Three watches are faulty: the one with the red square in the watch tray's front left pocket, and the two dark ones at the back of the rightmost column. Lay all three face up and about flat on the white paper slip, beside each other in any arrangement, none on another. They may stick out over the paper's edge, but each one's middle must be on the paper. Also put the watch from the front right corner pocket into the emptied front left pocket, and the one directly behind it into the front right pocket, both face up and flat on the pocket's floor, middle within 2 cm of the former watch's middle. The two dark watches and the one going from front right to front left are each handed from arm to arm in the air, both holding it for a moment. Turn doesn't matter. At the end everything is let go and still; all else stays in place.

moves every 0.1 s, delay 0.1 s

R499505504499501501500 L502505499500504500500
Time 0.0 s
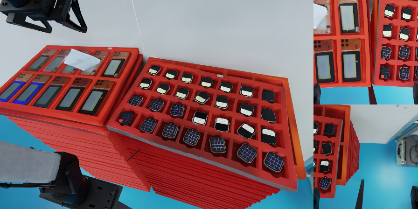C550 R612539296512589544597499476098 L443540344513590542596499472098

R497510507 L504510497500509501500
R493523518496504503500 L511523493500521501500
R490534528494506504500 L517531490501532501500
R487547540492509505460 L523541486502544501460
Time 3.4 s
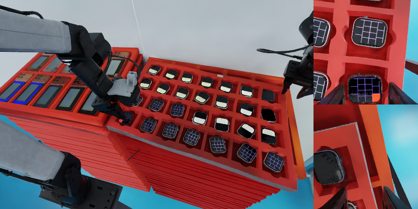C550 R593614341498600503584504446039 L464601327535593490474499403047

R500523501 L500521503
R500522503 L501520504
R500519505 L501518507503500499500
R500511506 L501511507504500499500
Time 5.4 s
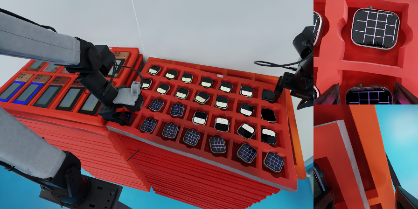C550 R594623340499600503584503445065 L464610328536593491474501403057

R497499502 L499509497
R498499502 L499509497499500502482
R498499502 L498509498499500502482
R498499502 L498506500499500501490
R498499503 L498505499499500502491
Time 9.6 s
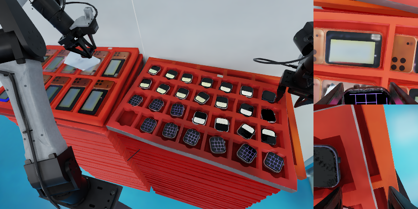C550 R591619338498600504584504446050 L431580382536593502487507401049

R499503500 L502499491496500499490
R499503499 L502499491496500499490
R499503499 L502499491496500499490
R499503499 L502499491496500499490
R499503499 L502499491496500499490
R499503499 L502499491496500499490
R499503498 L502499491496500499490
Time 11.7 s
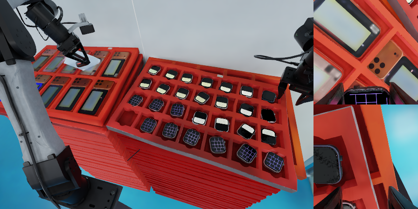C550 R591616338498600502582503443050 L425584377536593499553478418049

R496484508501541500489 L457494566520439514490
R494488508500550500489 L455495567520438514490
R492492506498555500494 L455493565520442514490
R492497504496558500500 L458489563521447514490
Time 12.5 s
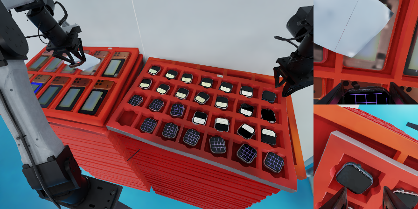C550 R588612346498600502499502400039 L411588385507599514600493499049

R497499497495540499500 L484484547522494508490
R497499496496531499500 L486484546522497508490
R498500495496519499500 L486484546521498508490
R498500493496511498500 L486484546521499508490
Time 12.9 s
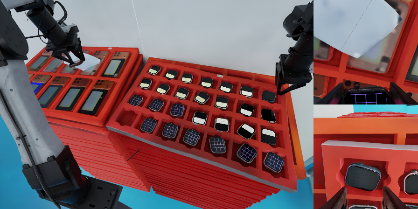C550 R588612346498600501466500406039 L410588386505599515600494504049

R499500494497506498500 L488484544521500508490
R499500494497504498500 L489485542520500507490
R500500494497502498500 L490485538518500505490
R500500494497502498500 L492486533516500504490
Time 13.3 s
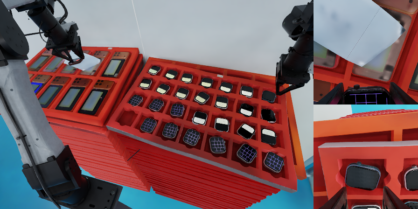C550 R588612346498600500462500407039 L409588389502598521600497504049

R500500495 L493487528514500503490
R500500497 L493489524512500503490
L495490520510500502490
L496491515508500502490
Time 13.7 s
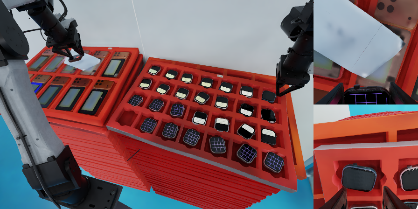C550 R587612345499600498461498408039 L408586394500596528600499504049

L497493511506500501490
L498496506503500501490
L499497502
hold
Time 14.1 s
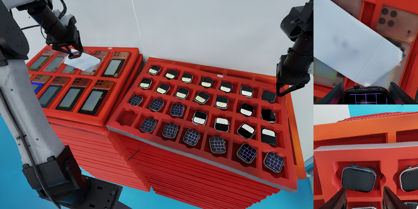C550 R588612345500600498461498408039 L407585397499595532600500504049

hold
hold
hold
hold
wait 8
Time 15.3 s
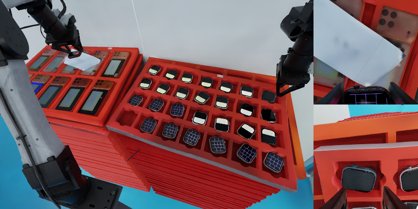C550 R588612345500600498461498408039 L407585397499595532600500504049

hold
R501506501 L501506505
R502511502 L501511509
R504518503 L501523519501499500490
R505522503 L501537527
R506523502 L502546526
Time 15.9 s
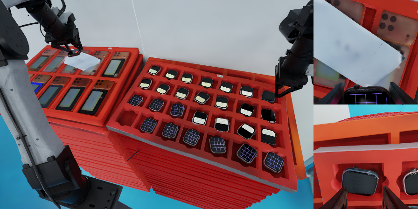C550 R588615346500600498461498408039 L407584400498594535600501504049

R506522501 L502551521
R504516499 L501544512
R504511498 L501538508
R504507496 L501532504
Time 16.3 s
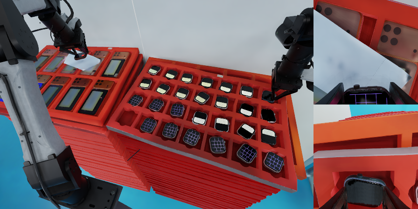C550 R588619347500600499461499408039 L407592404498594535600501504049

R504506495 L502532500
R504505494 L502529500497499499490
R503503496 L502527500497499499490
R502501499 L502526499497500499490
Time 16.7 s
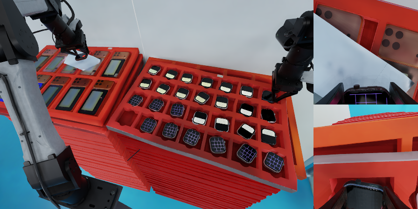C550 R589621346500600498461498408039 L407594405498593537600501505049

R500499500 L502524499496500499490
L502523498496500499490
L502518499497500499490
L502510498
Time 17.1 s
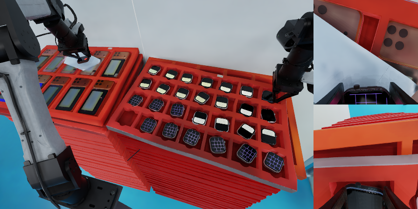C550 R589621346500600498461498408039 L408599405498594534600500505048

L500502500
L500499500
hold
hold
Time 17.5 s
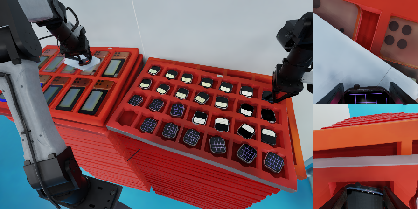C550 R589621346500600498461498408039 L408600405498594534600500505048

hold
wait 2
R500499500501500500515 L500499499500500500514
R500499500501500500515 L500499499500500500512
R500498501501500500508 L500499499500500500509
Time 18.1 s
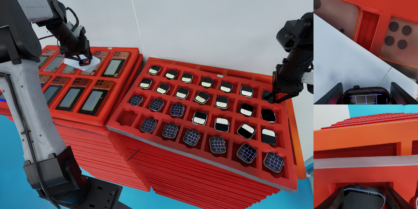C550 R589622346500600498461498408053 L408600405498594534600500505060

R500496501
R500496501
R500496501
R500499501 L499492500
R500502501 L499486500
R500504501 L499474496
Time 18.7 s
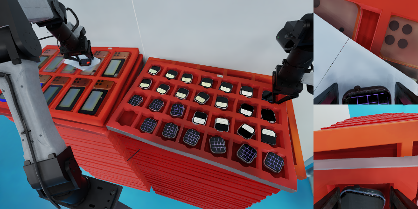C550 R589622346500600498461498408053 L408600404498594533600500505060

R499507501 L499462493
R498505502 L499451484
R496503503 L499443475
R493502504 L500446475
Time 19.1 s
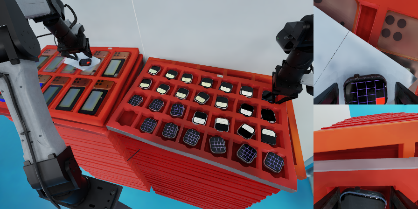C550 R589623346500600499461499408053 L408595402499595532600500505060

R491502506 L500458477
R491502506 L499479484
R492502505 L498495488
R496505503 L497499491
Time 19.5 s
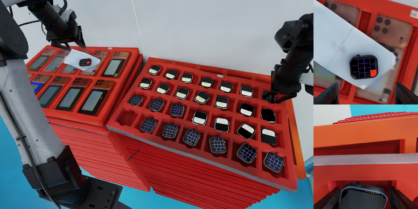C550 R587622347500600500462499407053 L409582398498594535600500505060

R499507501 L497498493
R499507501499501500485 L496496495
R499507501499501500485 L496496495
R499507501499501500492 L496496496
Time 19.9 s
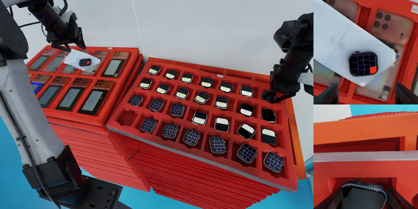C550 R587622347500600499462499407039 L409583396498594534600500505060

R499507502 L498495498
R499507502 L500495499
R499507502 L501495500
R499507502 L501495501
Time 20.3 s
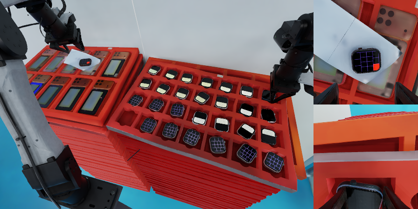C550 R587622347500600499462499407039 L408583396498594533600500505060

R499507502 L501495501
R499506502 L501497501
R499506502
R499506501
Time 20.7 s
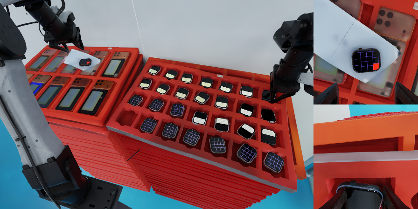C550 R587622347500600498462498408039 L408582396498594534600501504060

R499506501
R499506501
R499506501
R499506501 L506499497
R499506501 L511498493
R499501501 L528496482
R499495501 L540494474
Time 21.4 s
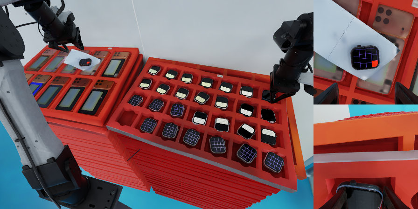C550 R587622347500600498462498408039 L409582393499594533600500504060

R499489501 L558492466
R499482501 L565490464
R499477502 L565493460502497501500
R500474500 L562496459501495502500
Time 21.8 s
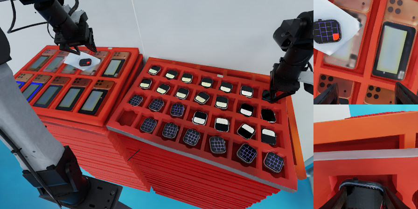C550 R587621348500600499461499408039 L429578381501594533600499500060

R502476494 L553501462506505501500
R504476490 L544503468512515500500
R506475488 L537505473519528499500
R508472489 L535501481525537497500
